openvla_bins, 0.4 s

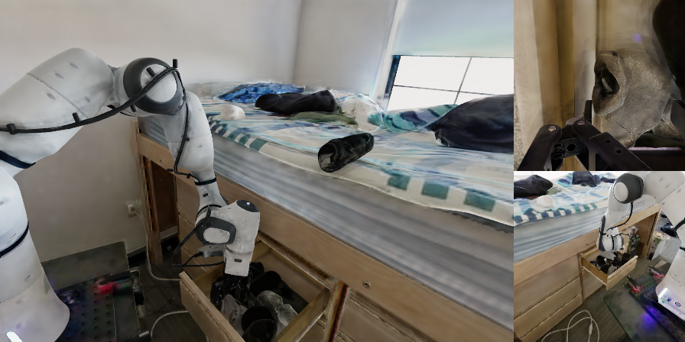R -94 421 798, -21 94 27, 68 -6 73, 76. Camera 176, 6 -92 -40

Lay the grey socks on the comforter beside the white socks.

129 139 135 128 128 128 105
